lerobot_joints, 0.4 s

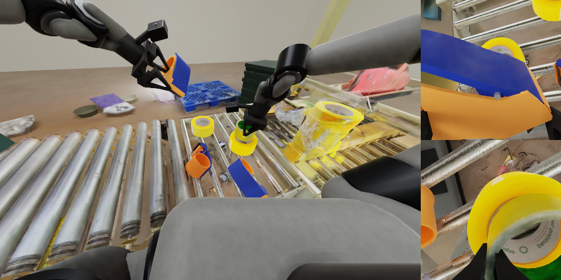R joints 19 147 73 -133 102 48 -40, 418 -87 116, 3 19 -98, 98 -21 -1, 5. L joints -106 75 -85 -97 52 5 -59, 483 202 291, 37 -59 -72, -93 -16 -34, 82. Torso joints 393. Base. Camera 60 61 417, 72 -2 -69, 0 -100 2
{"right_j1.pos": 18.8, "right_j2.pos": 146.8, "right_j3.pos": 73.1, "right_j4.pos": -133.3, "right_j5.pos": 102.1, "right_j6.pos": 48.4, "right_j7.pos": -39.7, "right_grip.pos": 6, "left_j1.pos": -106.3, "left_j2.pos": 74.9, "left_j3.pos": -84.9, "left_j4.pos": -97.4, "left_j5.pos": 51.5, "left_j6.pos": 4.6, "left_j7.pos": -59.1, "left_grip.pos": 91, "t1.pos": 392.8, "forward.pos": 0.0, "left.pos": 0.0, "turn_left.pos": 0.0}

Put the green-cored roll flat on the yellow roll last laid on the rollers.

{"right_j1.pos": 19.1, "right_j2.pos": 146.8, "right_j3.pos": 73.3, "right_j4.pos": -133.3, "right_j5.pos": 102.6, "right_j6.pos": 48.5, "right_j7.pos": -38.4, "right_grip.pos": 2, "left_j1.pos": -106.3, "left_j2.pos": 74.9, "left_j3.pos": -84.9, "left_j4.pos": -97.4, "left_j5.pos": 51.5, "left_j6.pos": 4.6, "left_j7.pos": -59.1, "left_grip.pos": 47, "t1.pos": 392.8, "forward.pos": -0.2, "left.pos": 0.0, "turn_left.pos": 0.0}
